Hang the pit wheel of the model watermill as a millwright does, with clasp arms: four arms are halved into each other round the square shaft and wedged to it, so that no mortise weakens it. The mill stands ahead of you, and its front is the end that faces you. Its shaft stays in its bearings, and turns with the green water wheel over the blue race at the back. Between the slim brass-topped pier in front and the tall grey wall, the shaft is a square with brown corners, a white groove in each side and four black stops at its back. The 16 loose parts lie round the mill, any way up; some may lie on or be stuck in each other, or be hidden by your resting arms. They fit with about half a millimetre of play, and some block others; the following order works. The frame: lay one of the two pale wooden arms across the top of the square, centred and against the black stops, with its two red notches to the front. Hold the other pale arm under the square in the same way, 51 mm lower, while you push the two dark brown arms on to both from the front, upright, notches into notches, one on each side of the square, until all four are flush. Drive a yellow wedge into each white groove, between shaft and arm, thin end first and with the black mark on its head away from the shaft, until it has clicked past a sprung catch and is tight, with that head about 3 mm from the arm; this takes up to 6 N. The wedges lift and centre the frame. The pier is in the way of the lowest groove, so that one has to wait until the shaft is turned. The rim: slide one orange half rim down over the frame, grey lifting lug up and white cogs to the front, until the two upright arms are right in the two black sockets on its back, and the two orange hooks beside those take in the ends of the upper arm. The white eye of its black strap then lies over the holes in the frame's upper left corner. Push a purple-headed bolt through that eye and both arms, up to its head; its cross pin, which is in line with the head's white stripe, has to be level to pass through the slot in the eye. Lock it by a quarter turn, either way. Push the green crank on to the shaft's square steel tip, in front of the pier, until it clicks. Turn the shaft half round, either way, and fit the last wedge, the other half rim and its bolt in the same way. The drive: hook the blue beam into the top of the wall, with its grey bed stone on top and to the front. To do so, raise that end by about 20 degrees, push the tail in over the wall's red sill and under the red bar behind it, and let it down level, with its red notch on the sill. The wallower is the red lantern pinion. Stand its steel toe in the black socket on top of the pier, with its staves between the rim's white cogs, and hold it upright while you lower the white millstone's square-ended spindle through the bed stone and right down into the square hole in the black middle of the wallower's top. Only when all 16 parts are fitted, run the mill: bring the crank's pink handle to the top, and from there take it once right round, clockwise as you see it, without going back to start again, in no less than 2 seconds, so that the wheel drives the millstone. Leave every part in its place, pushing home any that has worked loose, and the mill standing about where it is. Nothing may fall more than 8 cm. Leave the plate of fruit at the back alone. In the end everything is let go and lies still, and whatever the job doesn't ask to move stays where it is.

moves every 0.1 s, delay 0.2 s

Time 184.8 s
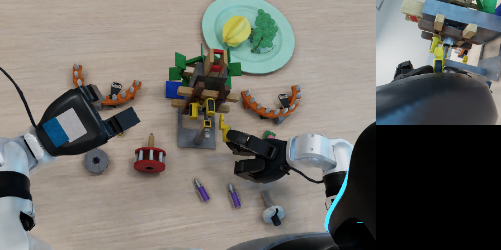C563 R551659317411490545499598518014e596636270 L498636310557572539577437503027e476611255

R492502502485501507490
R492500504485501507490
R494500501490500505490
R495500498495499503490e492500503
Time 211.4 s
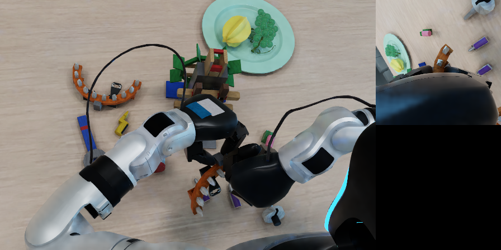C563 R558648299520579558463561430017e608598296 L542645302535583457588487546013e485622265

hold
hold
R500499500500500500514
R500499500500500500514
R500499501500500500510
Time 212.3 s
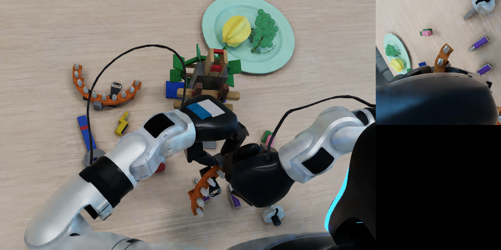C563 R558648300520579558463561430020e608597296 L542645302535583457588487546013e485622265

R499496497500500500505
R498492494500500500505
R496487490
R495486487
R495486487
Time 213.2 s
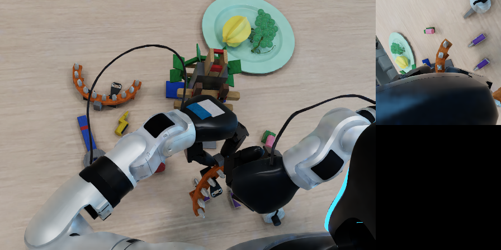C563 R557641295520578560463562431021e608594296 L542645302535583457588487546013e485622265

R523496497
R529498499
R532500501
R536500502
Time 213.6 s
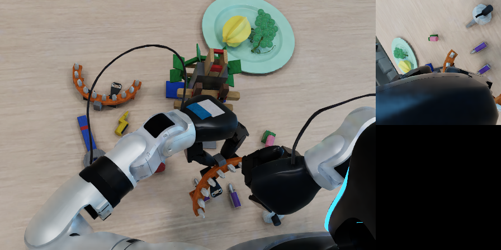C563 R566638296521578558461561431021e617590290 L542645302535583457588487546013e485622265

R538500503
R531501503
R531501504 L499495506504503502490
R534501504 L498491511509505503490
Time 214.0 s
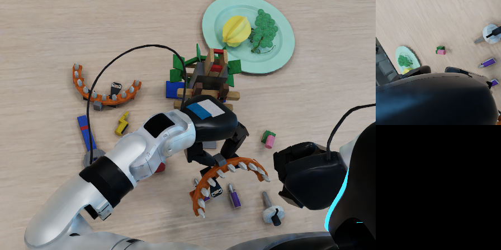C563 R578637298521578559461562431021e626587281 L542645302535583457588487546013e485621265

R539500505 L497489513511507505490
R538499505 L497489516512507505490
R538499505 L498488521512507505490
R540500505 L498488523512506505490
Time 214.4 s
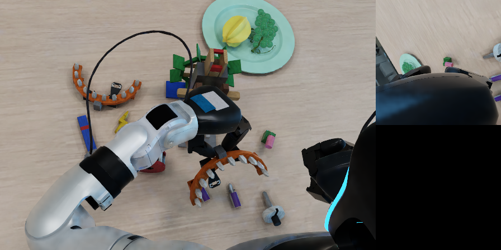C563 R590637300520579558462561431021e631583270 L541641306529589465591486538013e485619269

R526502503 L499486528513507505490
R512503501 L500485532513508505490
R503504498 L499488527511506505490
R503504497 L499488527511506505490
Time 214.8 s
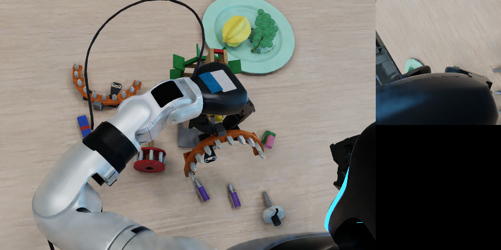C563 R599636302519578560463562431021e632580263 L541635317520596479595486527013e487615275

R503504497 L500487528511506505490
R503504497 L501486528511506504490
R503503497 L499491524509505504490
R502502498 L499493520509505503490
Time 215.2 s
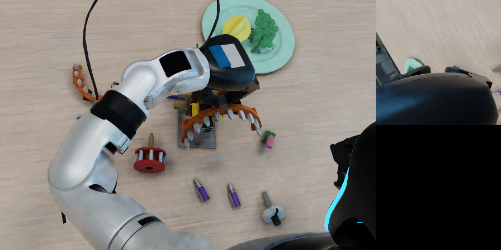C563 R599636302519578559463562431022e632580263 L541631326513599491598489519013e491611282

L499494517508505503490
L499495513507504503490
L500495511506503502490
L501496507504502501490
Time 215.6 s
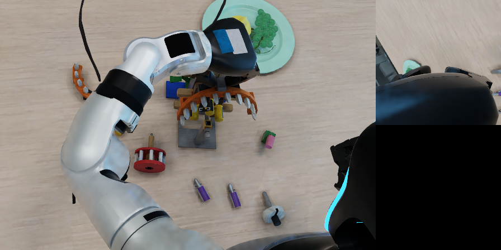C563 R600637302519579558463561430022e632580263 L540629332508600500599492512013e494608286

L502498507505503501490
L502499507507504502490
L501500509509505503490
L501500509509505503490
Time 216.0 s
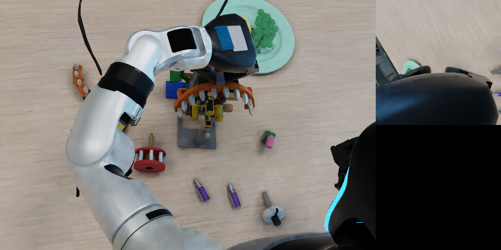C563 R600637302520579558463561430022e632580263 L540629335506600506600494508013e495606288

L501499506507504502490
L501498503504502501490
L502497502
L502496502
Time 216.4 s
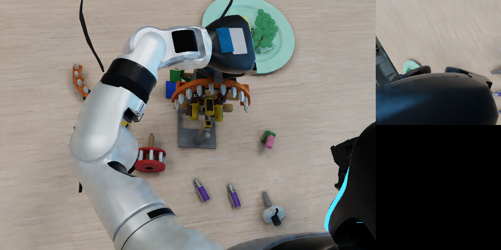C563 R600637302520579558463561430022e632580263 L540630336503599513600497503013e496606289

L502496501
L502496501
L502497501
L502497501
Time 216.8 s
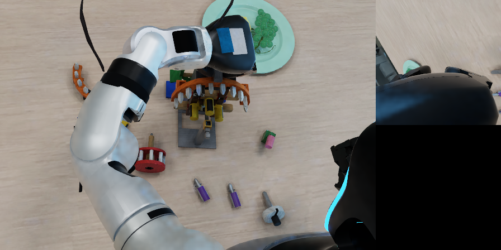C563 R600637302520579558463561430022e632580263 L540630337503599514600497503013e496606289

L501498500
hold
hold
hold
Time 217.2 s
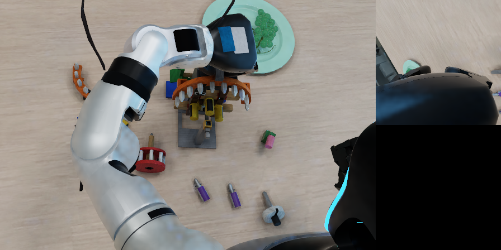C563 R600637302520579558463561430022e632580263 L541629337503599514600496502013e496605289

hold
L500503501501499501490
L500506502501499502490
L500506502501499503490
L500508502502499503490
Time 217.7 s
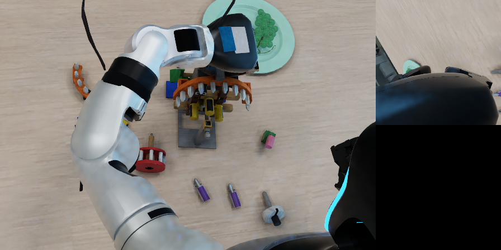C563 R600637302520579558463561430022e632580263 L541629337503599515600497503013e497605289

L499509503502499503490
L500508502502499503490
L500506501
L499504500
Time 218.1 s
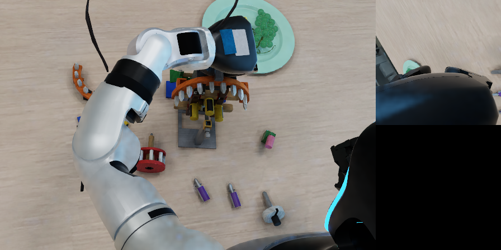C563 R600637302520579558463561430022e632580263 L541631338500599517600500504013e497606289

L499503500
L499503500
L499503500
L499503500
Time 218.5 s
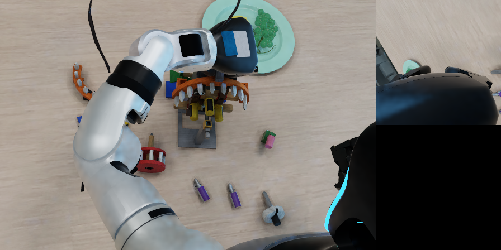C563 R600637302520579558463561430022e632580263 L541631338499598517600500504013e497606289

L499502500
hold
hold
hold
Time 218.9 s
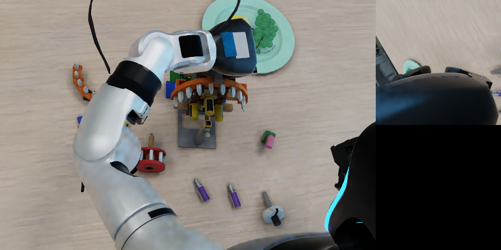C563 R600637302520579558463561430022e632580263 L541632338498598517600501504013e497607288

L500501499502500500490
L500503498503500500490
L500504499503500500490
L500503500
L500503501
L500504500
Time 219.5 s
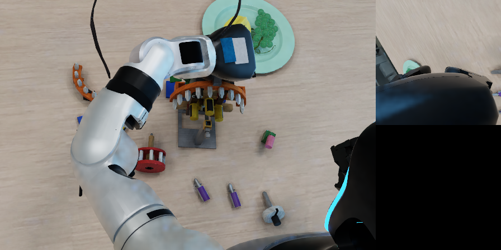C563 R600637302520579558463561430022e632580263 L541634337497598520600502504013e496608288

L501506500499500499490
L501508501
L500506501
L499503501
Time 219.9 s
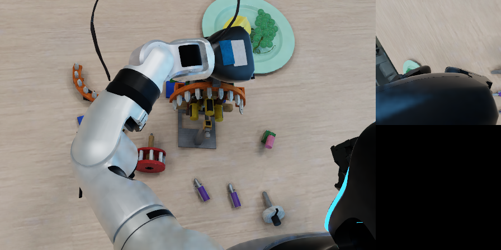C563 R600637302520579558463561430022e632580263 L541636337498598519600501504013e496609288

hold
hold
hold
hold
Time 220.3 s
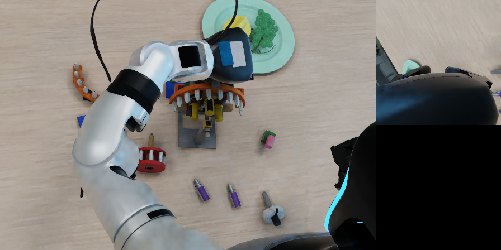C563 R600637302520579558463561430022e632580263 L541636337498598519600501504013e497609288

L500502500
L500504501
L500505501499500500490
L500506501
L500503501
hold
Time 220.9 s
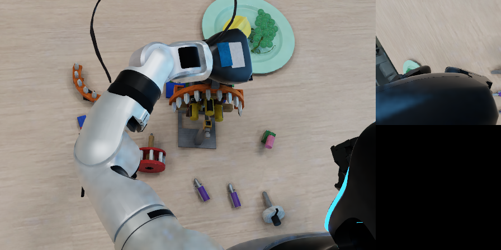C563 R600637302520579558463561430022e632580263 L541638338499598518600500504013e497609288

L500502500
L500502499
L501502499
hold
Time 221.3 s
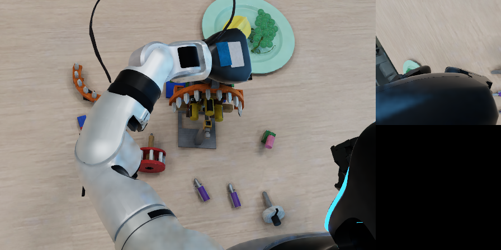C563 R600637302520579558463561430022e632580263 L541638338499598519600500505013e498609288

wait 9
L504501499499500505490
L508501499500500510490
L511501499500500514490
L512502499500500515490
L511503499500500516490
L510503499500500516490
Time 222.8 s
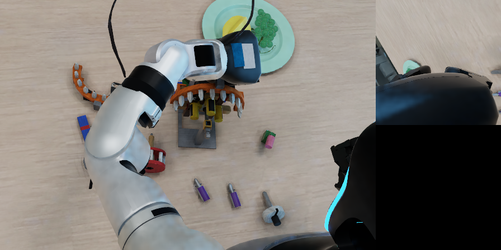C563 R600637302520579558463561430022e632580263 L544638338483597519599516504013e502608290

L510503499500500515490
L510504499499500515490
L510505499499499515490
L509505499500499516490
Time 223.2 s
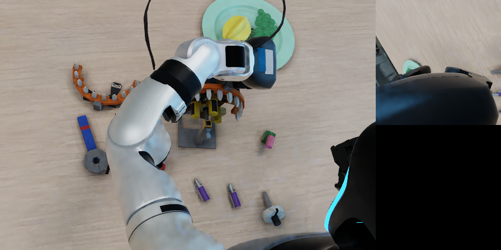C563 R600637302520579558463561430022e632580263 L549639338464592518593535504013e508606293

L505504499500500510490
L502502500500500504490
L499500501
hold
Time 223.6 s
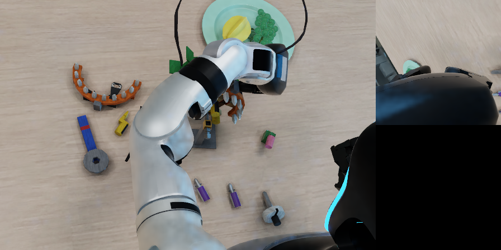C563 R600637302520579558463561430022e632580263 L551640338452586518588548504013e514605295

L498500501500500500521
L498500501500500500521
L499500500500500500516
L500499501500500500512
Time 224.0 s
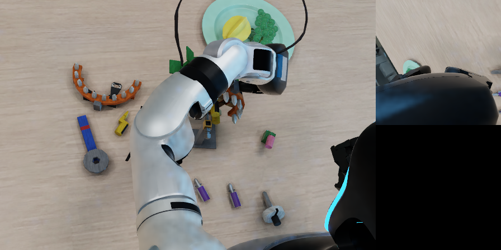C563 R600637302520579558463561430022e632580263 L551641338452586518587548504019e514605295

L500498501500500500509
L499498501500500500507
L501497501500500499506
L501498501500500499505
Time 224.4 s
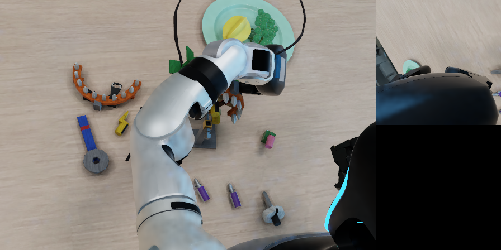C563 R600637302520579558463561430022e632580263 L551641338451586517587549504024e514605295

L501498501500500499505
L504493499500500499505
L508488498500500500505
L515481494498500498496
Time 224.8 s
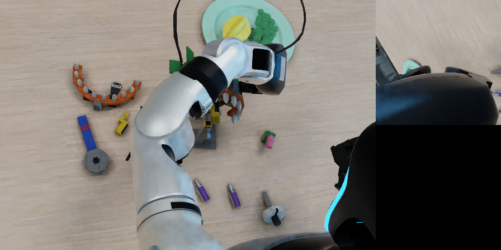C563 R600637302520579558463561430022e632580263 L551640338452586517587548504025e515604295

L521476491496500497500
L521483479491499493500
L519492469487497490500
L514496473489498490500
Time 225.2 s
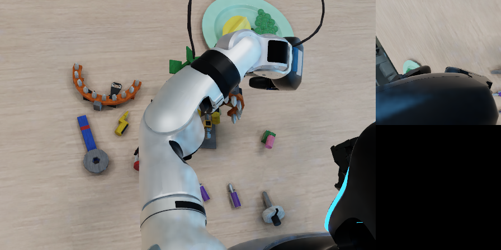C563 R600637302520579558463561430022e632580263 L558633334456589512589545502025e517604295

L510503472490497491500
L507511468490497491500
L506513467490496490500
L503514470491496490500
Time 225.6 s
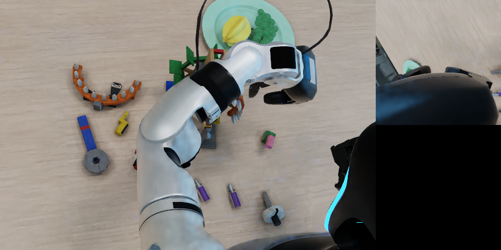C563 R600637302520579558463561430022e632580263 L561636323466594498594534500025e515611292

L501519470490495490500
L500521470490495491500
L499523472490495490500
L498526474491494490500
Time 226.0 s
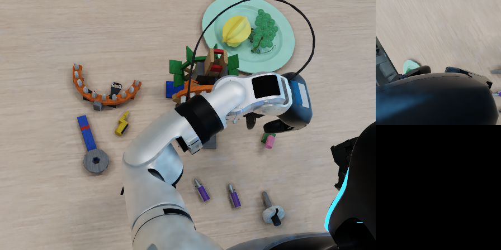C563 R600637302520579558463561430022e632580263 L562642314476596486597524502025e511620287

L498524478492494491500
L498526481492493491500
L497530482490492490500
L497525486492493493500
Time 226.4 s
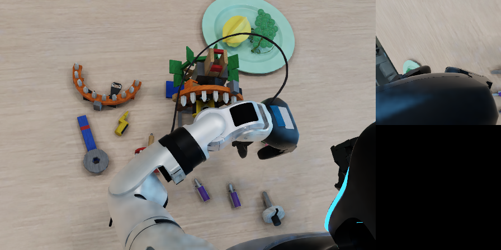C563 R600637302520579558463561430022e632580263 L561651306489596473599513508025e507627279

L498524491492493493500
L498525493492492494500
L497527492491492494500
L498517493494496496500
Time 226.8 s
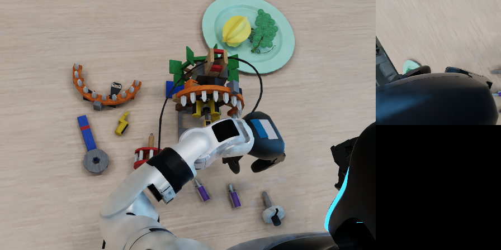C563 R600637302520579558463561430022e632580263 L559660302502593463598505518025e505631273

L500514494495497497500
L501514493495496497500
L500515492495496497500
L501513492496497497500
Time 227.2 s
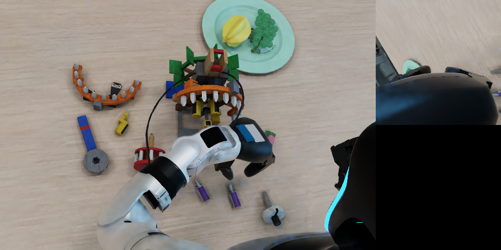C563 R600637302520579558463561430022e632580263 L558666301509590457597502525025e505633270

L501511493496497498500
L501511492496498498500
L501511493496498498500
L501511493496498498500
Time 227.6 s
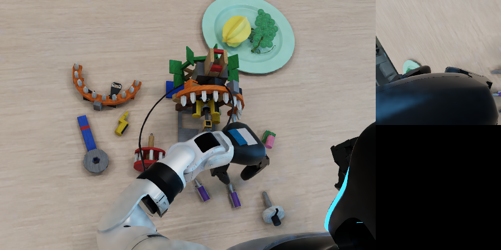C563 R600637302520579558463561430022e632580263 L558670301513588455596500529025e505634269

L502509492497499499500
L502505493
L502503493
L502503493
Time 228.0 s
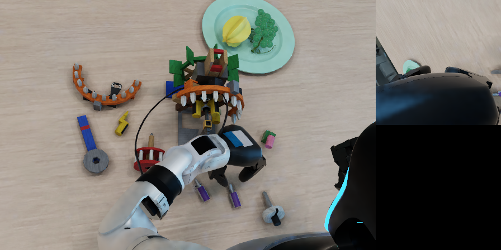C563 R600637302520579558463561430022e632580263 L558671301515587454595500531025e505634268

L502503493
L502503494
L501502495
L501501496
L501500498
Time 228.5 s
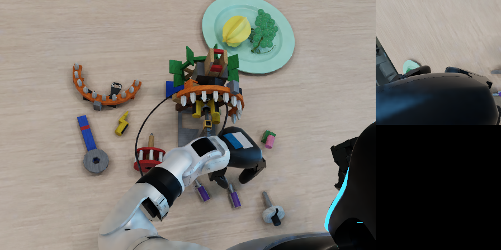C563 R600637302520579558463561430022e632580263 L558672300515587453595500531025e506634268

hold
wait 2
L501506496
L502511494
L502514493
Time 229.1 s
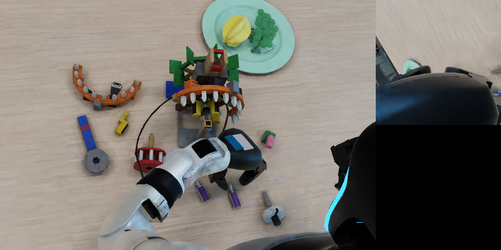C563 R600637302520579558463561430022e632580263 L559672299515587453595500530025e506635267

L500513494
L500511494
L500510494
L501508495
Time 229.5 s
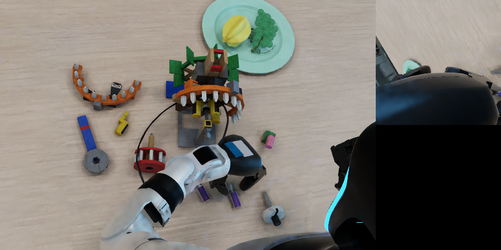C563 R600637302520579558463561430022e632580263 L559676297515587453595500530025e507635266

L500508495
L500508495
L500507496
L500505497
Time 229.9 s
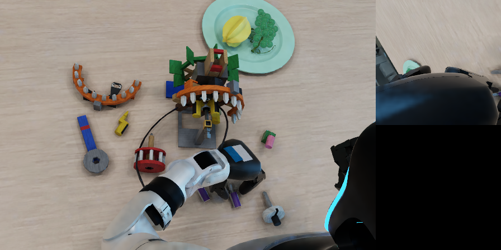C563 R600637302520579558463561430022e632580263 L560679296515587453595500530025e507636266

L499503497
L499502498
L500501498499501500477
L500501498499501500477
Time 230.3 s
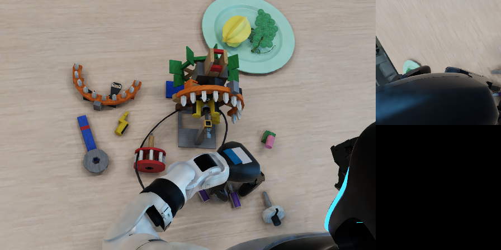C563 R600637302520579558463561430022e632580263 L560679295515587453595500530025e507636266

L499501499499501500486
L500501500500500500490
L500501500500500500490
L500501500500500500490
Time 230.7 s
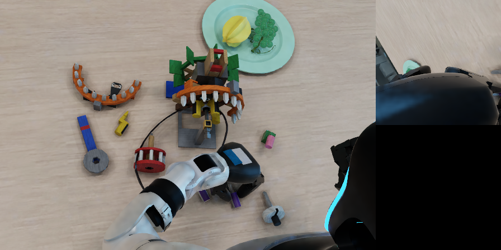C563 R600637302520579558463561430022e632580263 L560679295515587453596499529014e507636266

L499501500
hold
hold
hold
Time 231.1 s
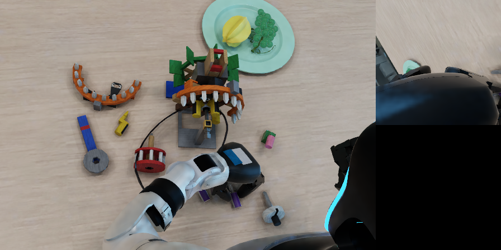C563 R600637302520579558463561430022e632580263 L560679295515587453596500529014e507636265

L499490500
L499479499
R493500499498503507500 L500465501500496499490
R486500499496505514500 L500456505500491497490
R473500497494506518500 L494455510500487497490
R465499496494506518500 L489456514499484496490
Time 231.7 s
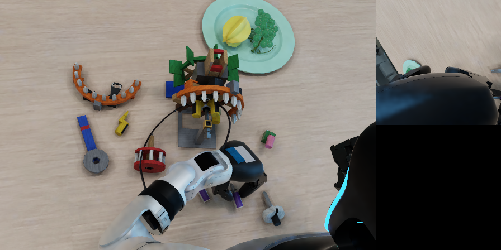C563 R598637301516581556458557430022e632580263 L559671294515586452594502533014e505636263

R469499495495505514500 L489466513499487497490
R467498495496504513500 L488469513498488496490
R462498494496504514500 L484470514498489497490
R458497493495504515500 L482468515497488496490
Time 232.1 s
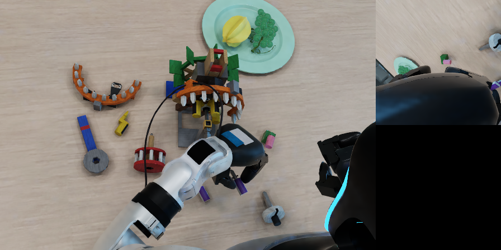C563 R588637300506586551444545430022e632582266 L555660298525584453588501547014e503636261

R458496493495505514500 L484470514496488496490
R458497493495505514500 L487472513496488495490
R459497493495504514500 L488474512496489495490
R463498494495505514500 L492482508498493496490
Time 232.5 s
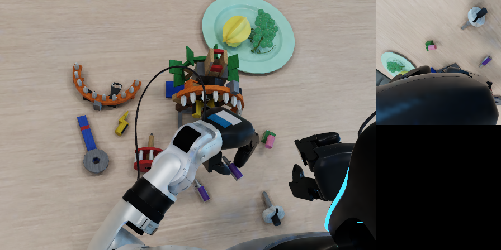C563 R573636298493589546435531431022e631587272 L549651302535580451581501559014e501635261

R469498495496504513500 L496490505500497498490
R474499496496504511500 L499495503
R479499497497503509500e496517507 L499495502
R484499497498502507500e497514505 L499496502
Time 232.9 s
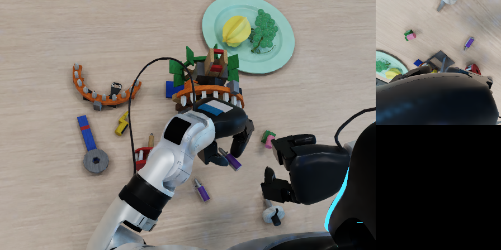C563 R561637295482589541427516433022e629593277 L548647303540578451577501564014e501635262

R488498501499502507500 L499496502
R490498503500502507500 L500497502
R490501502499501507500 L500498501
R491502501499501507500
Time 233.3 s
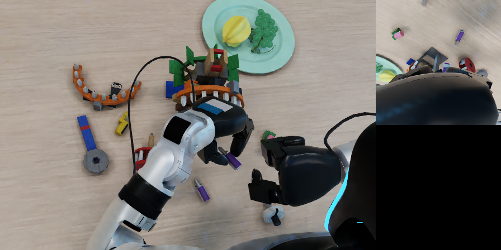C563 R558637295477589538424508435022e628597278 L547647304540578452577500564014e501635262

R491502501499501507500
R491502501499501507500
R492500501500501505500
R495499500
